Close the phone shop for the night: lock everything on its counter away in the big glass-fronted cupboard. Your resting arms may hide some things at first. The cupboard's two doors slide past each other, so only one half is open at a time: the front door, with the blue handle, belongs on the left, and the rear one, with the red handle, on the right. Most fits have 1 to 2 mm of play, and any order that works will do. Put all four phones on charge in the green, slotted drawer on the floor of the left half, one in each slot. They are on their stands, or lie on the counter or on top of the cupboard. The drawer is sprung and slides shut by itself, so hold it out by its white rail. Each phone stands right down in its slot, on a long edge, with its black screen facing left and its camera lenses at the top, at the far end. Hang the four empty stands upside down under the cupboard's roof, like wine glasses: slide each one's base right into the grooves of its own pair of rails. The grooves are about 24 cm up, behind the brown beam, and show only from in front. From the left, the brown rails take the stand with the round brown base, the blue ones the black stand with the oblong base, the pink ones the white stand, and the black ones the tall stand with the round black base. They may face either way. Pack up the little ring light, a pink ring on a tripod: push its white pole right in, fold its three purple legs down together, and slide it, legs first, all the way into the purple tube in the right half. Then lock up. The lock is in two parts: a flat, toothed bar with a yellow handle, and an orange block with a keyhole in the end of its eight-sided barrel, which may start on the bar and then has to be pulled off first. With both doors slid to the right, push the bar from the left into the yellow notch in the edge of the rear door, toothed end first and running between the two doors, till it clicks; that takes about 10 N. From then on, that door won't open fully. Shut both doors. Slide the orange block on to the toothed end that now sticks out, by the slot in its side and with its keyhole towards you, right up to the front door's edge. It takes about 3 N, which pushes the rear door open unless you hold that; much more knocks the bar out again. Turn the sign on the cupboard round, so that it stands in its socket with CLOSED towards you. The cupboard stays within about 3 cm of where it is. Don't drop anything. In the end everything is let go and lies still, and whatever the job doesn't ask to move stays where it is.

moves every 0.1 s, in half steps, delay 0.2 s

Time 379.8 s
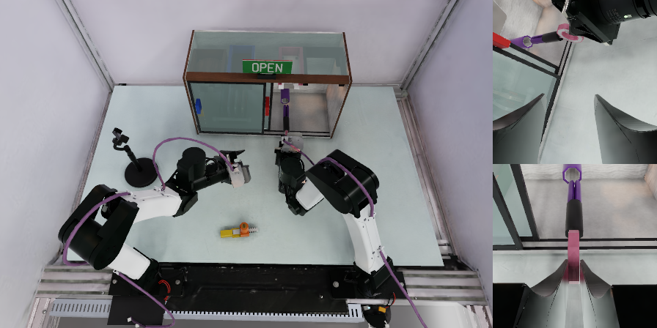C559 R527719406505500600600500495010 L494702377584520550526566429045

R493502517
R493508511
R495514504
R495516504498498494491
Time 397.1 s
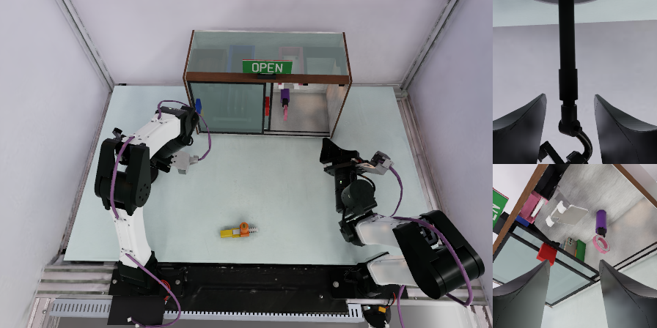C559 R554687382505484599562578510046 L407709383429570505493499400045

L487512504
L487512504
L487512504
L488510502
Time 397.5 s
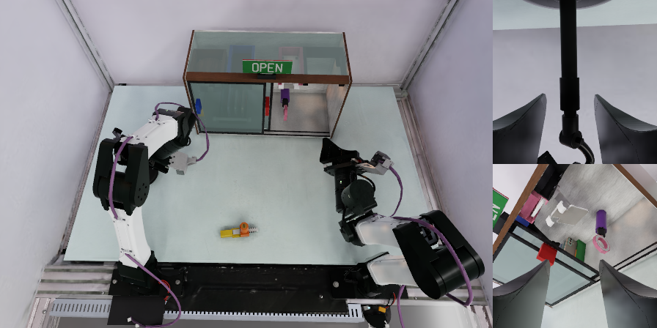C559 R554687382505484599562578510046 L405711384430571505493500400045

L492506502
L497502503
hold
hold
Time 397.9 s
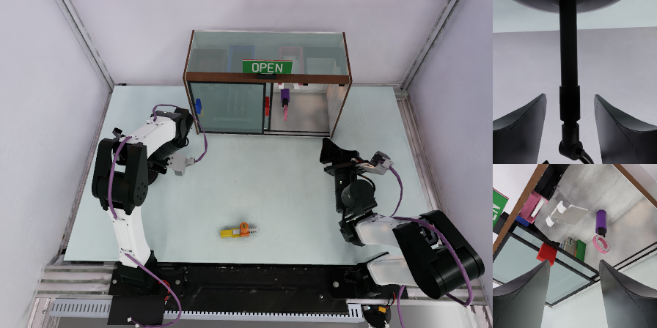C559 R554687382505484599562578510046 L404712384430571505492500400045

L498500501501502502460
L497500499501502502460
L497500499501502502467
L500500500500500500482
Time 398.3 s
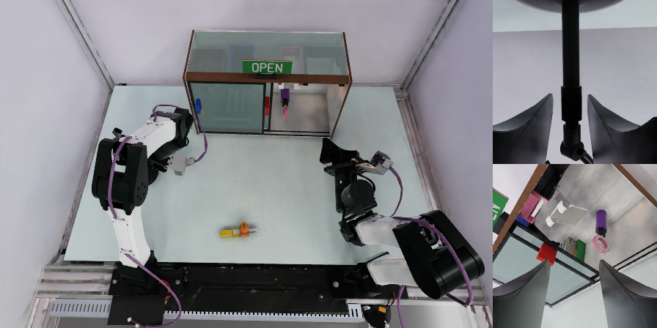C559 R554687382505484599562578510046 L404713384429570506492500400025

L500500500500500500482
L500500500500500500482
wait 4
R491486505505508503500 L499484496498500501490
R482474508510516505500 L498470492494500502490
R452480507508510504500 L505454490499498496490
